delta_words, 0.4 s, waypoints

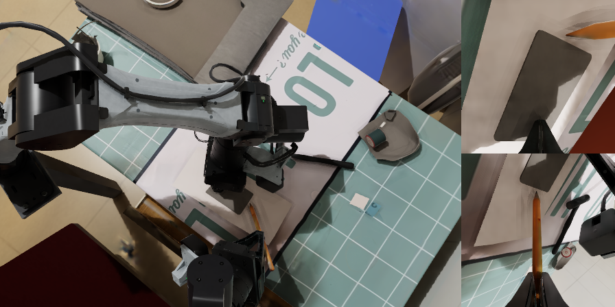R 43 746 -23, 42 67 62, -10 -64 76, 7. L -21 806 69, -18 87 -47, -7 -49 -87, 0. Camera 822, 0 99 16, 100 0 0

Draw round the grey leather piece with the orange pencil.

R left 6 down 5 near 13 ccw 2 tipleft 1 close 7 L left 1 down 12 away 4 tipaway 2
